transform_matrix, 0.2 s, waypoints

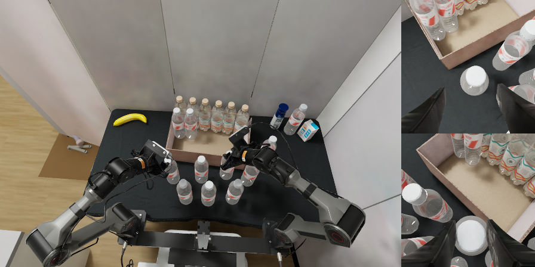R 246 -84 255, 46 41 -79, 67 -75 0, 32. L 197 184 261, 53 -33 -78, -54 -84 -1, 61. Camera -163 2 1057, 53 4 -85, 6 -100 0
right matrix: 0.586 0.667 0.460 0.246 0.527 -0.745 0.408 -0.084 0.615 0.003 -0.789 0.255; gripper: 0.032
left matrix: 0.659 -0.537 0.527 0.197 -0.427 -0.843 -0.326 0.184 0.620 -0.010 -0.785 0.261; gripper: 0.061

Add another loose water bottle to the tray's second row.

right matrix: 0.571 0.661 0.486 0.255 0.476 -0.749 0.460 -0.068 0.669 -0.031 -0.743 0.349; gripper: 0.000
left matrix: 0.661 -0.545 0.516 0.193 -0.430 -0.839 -0.335 0.183 0.615 -0.001 -0.788 0.256; gripper: 0.062
